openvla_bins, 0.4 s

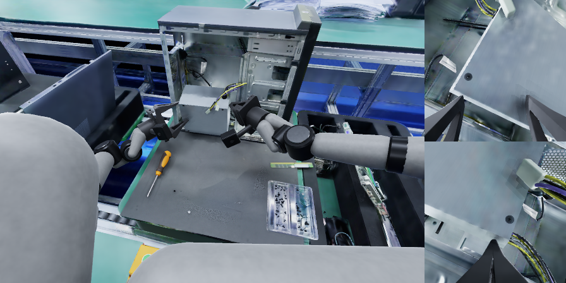R 62 -109 630, -55 -46 70, -43 -56 -71, 0. L -100 -91 666, 81 -50 29, 37 83 42, 61. Base. Camera 507, 0 -71 -70

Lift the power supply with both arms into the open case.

131 131 129 129 127 129 0 125 127 129 129 127 128 170 128 128 128
